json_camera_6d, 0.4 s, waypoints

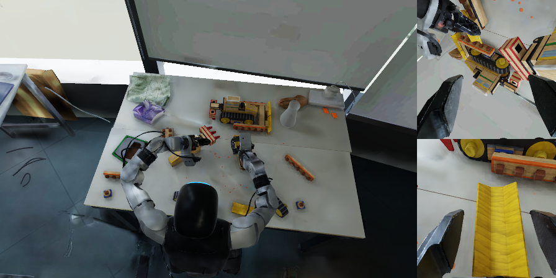R 149 15 1204, -13 -46 88, 99 -11 9, 63. L -26 13 1071, 62 -3 78, -78 7 62, 63. Camera 1107, 0 -51 -86
{"right": {"position": [0.149, 0.015, 1.204], "rotation": [-0.052, -0.880, -0.473, 0.990, -0.108, 0.092], "gripper": 0.063}, "left": {"position": [-0.026, 0.013, 1.071], "rotation": [0.074, 0.997, -0.020, -0.782, 0.070, 0.619], "gripper": 0.063}}

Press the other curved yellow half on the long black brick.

{"right": {"position": [0.149, 0.010, 1.197], "rotation": [-0.053, -0.875, -0.481, 0.990, -0.109, 0.089], "gripper": 0.064}, "left": {"position": [-0.026, 0.014, 1.071], "rotation": [0.074, 0.997, -0.021, -0.782, 0.071, 0.620], "gripper": 0.063}}
